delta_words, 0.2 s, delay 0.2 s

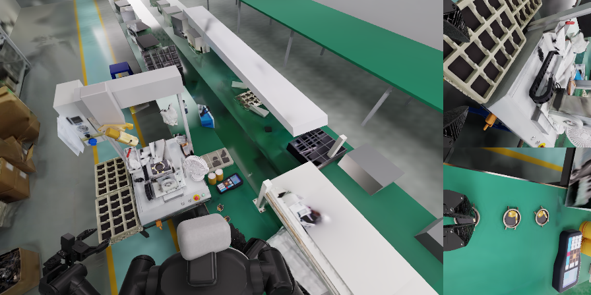R 47 1269 343, -13 78 61, 88 -20 44, 5. L -644 1091 293, 32 58 75, 91 2 -40, 92. Camera 1314, -2 79 62, 100 2 0

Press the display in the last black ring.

R right 1 up 53 tipaway 7 ccw 1 tipleft 3 open 72
